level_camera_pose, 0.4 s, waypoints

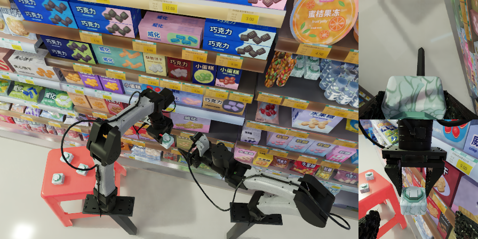R 23 912 466, -74 22 63, 65 1 76, 70. L -73 989 537, 17 97 -18, 62 3 78, 52. Camera 1315, 0 84 54, 100 0 0
R506728367426522563565501576070 L482747384517597482562503578052

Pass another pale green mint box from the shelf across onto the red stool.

R514726360429532562565500576070 L466753386519597485560500580011
